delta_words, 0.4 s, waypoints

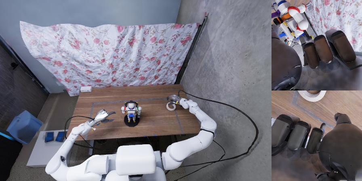R 384 1121 776, -15 98 8, -5 8 -100, 31, tips -46 -135 236, -45 -176 240, -20 -140 138, -1 -142 133, 16 -149 128. L -207 1029 553, 53 69 50, 28 -70 66, 52, tips -90 132 214, -90 197 219, -43 152 124, -25 150 119, -8 162 111. Camera 1284, 1 76 65, 100 -1 0

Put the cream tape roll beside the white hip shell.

R right 39 down 52 near 6 tipnear 3 cw 7 tipright 5 open 2t500499500i500501500 L left 12 up 17 away 9 tipnear 4 ccw 1 tipright 7 open 2t500501500i500499500m500500500
